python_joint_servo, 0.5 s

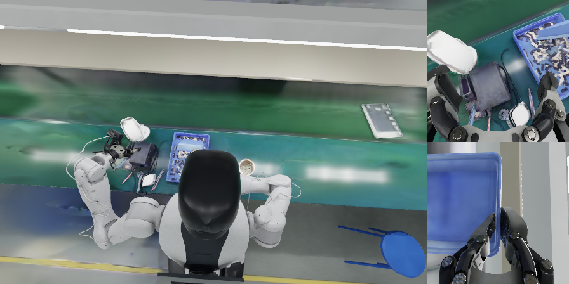R joints -35 -59 -12 -108 -166 16 51, 353 102 241, 62 71 33, -45 -2 89, 6. L joints 105 -52 -144 -121 10 -31 -76, 357 433 292, 75 -34 -56, -41 -91 0, 110. Camera 16 -23 1234, 37 2 -93, 7 -100 1
right.servo_j([-0.608, -1.028, -0.203, -1.883, -2.895, 0.273, 0.890])
right.gripper.move(0.006)
left.servo_j([1.835, -0.901, -2.513, -2.120, 0.178, -0.548, -1.326])
left.gripper.move(0.110)

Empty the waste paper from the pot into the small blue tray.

right.servo_j([-0.549, -0.823, -0.067, -2.177, -2.370, 0.338, 0.926])
right.gripper.move(0.000)
left.servo_j([1.920, -0.831, -2.301, -2.291, 0.269, -0.483, -1.159])
left.gripper.move(0.034)
